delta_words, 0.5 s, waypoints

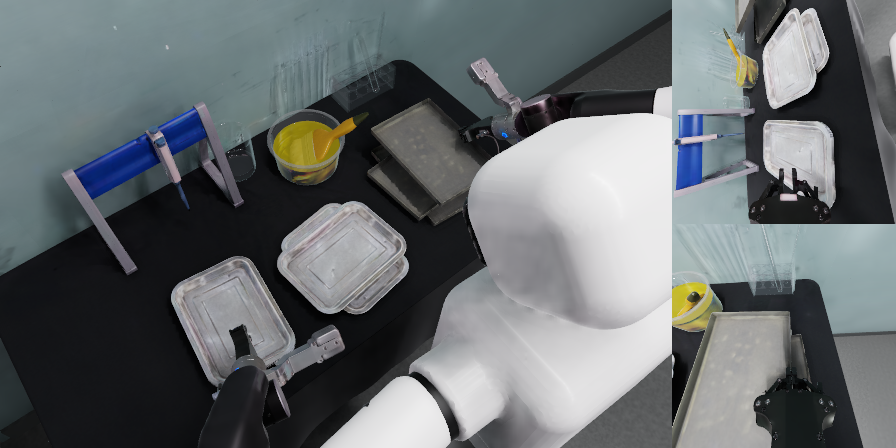R 297 996 894, -38 74 56, 83 0 56, 2. L -169 994 391, -21 68 70, 35 72 -60, 14. Camera 1103, 0 84 54, 100 0 0

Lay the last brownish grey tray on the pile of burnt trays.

R right 2 down 17 away 3 tipaway 0 close 2 L right 0 close 1
